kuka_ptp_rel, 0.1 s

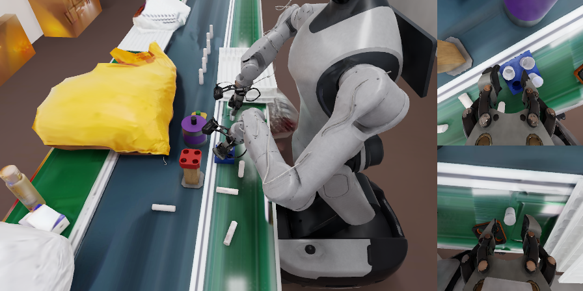R joints -82 -18 52 -124 -20 45 48, 278 -300 57, 25 0 -97, 0 -100 0, 53. L joints 42 -68 -7 -101 42 44 -51, 341 -32 59, 40 -28 -87, -54 -84 2, 41. Camera 357 755 919, 0 -69 -73, -100 1 0

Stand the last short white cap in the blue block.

R: PTP_REL {A1 0.27, A2 -1.02, A3 -0.57, A4 1.23, A5 -0.72, A6 -0.53, A7 -0.17}
R: GRIP(53.4)
L: PTP_REL {A1 0.89, A2 0.64, A3 -1.32, A4 -2.16, A5 1.98, A6 0.15, A7 -2.37}
L: GRIP(41.8)
